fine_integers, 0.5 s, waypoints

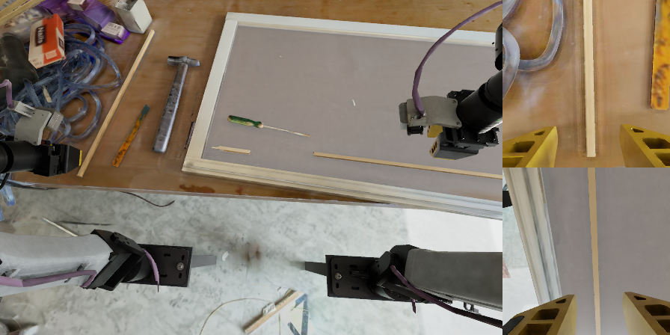R 251 -330 127, -1 1 -100, 100 -10 -1, 32. L 225 449 65, 45 -7 -89, -16 -99 -1, 43. Camera 27 -8 545, 35 6 -93, 5 -100 -4
25075,-33015,12687,-23196,-21018,43,3159,22501,44874,6532,30147,-2459,7295,4274

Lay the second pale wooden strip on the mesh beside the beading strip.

25097,-33024,12715,-23200,-21022,41,3172,22700,44596,1526,29989,-2253,7226,3384
